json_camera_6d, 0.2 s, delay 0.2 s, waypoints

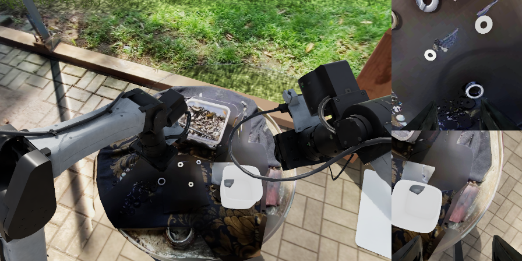R 200 43 527, -6 21 97, 97 -20 10, 59. L -103 92 699, -1 56 83, 79 51 -34, 37. Camera 696, 0 -56 -83
{"right": {"position": [0.200, 0.043, 0.527], "rotation": [-0.220, -0.955, 0.197, 0.974, -0.203, 0.102], "gripper": 0.059}, "left": {"position": [-0.103, 0.092, 0.699], "rotation": [0.614, -0.650, 0.448, 0.789, 0.514, -0.336], "gripper": 0.037}}

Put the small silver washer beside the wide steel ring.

{"right": {"position": [0.240, 0.048, 0.512], "rotation": [-0.154, -0.969, 0.194, 0.988, -0.144, 0.065], "gripper": 0.060}, "left": {"position": [-0.081, 0.090, 0.717], "rotation": [0.620, -0.655, 0.431, 0.784, 0.516, -0.344], "gripper": 0.036}}
